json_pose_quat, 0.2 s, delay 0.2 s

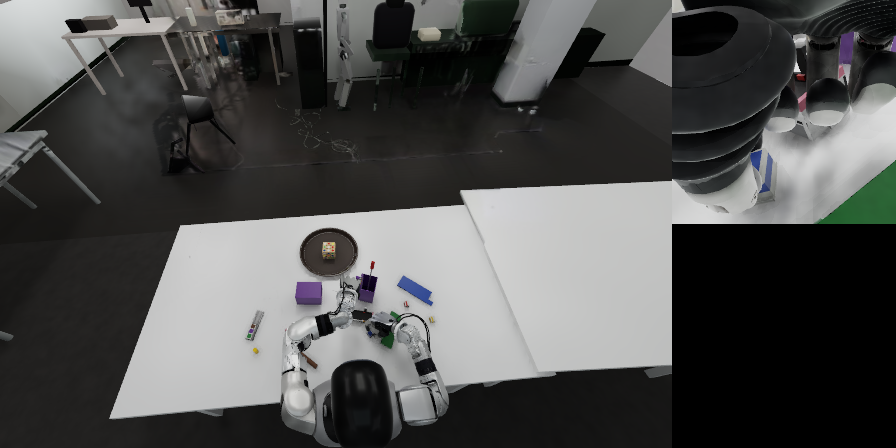R 257 -88 19, -25 44 -86, -85 -52 -2, 16, tips -5 -86 129, -7 -115 129, 4 -79 86, 19 -84 84, 33 -87 74. L 369 -31 124, 3 0 -100, 97 -24 3, 55, tips -16 64 137, -17 133 134, -1 79 85, 14 83 83, 28 83 77. Camera -73 42 1062, 64 -2 -77, -6 -100 -2
{"right": {"position": [0.257, -0.088, 0.019], "rotation": [0.138, -0.843, 0.470, 0.224], "gripper": 0.016, "thumb": [-0.005, -0.086, 0.129], "index": [-0.007, -0.115, 0.129], "middle": [0.004, -0.079, 0.086], "ring": [0.019, -0.084, 0.084], "little": [0.033, -0.087, 0.074]}, "left": {"position": [0.369, -0.031, 0.124], "rotation": [0.011, 0.787, 0.617, 0.011], "gripper": 0.055, "thumb": [-0.016, 0.064, 0.137], "index": [-0.017, 0.133, 0.134], "middle": [-0.001, 0.079, 0.085], "ring": [0.014, 0.083, 0.083], "little": [0.028, 0.083, 0.077]}}

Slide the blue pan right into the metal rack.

{"right": {"position": [0.253, -0.088, 0.029], "rotation": [0.128, -0.844, 0.469, 0.227], "gripper": 0.000}, "left": {"rotation": [0.012, 0.787, 0.617, 0.011], "gripper": 0.057}}
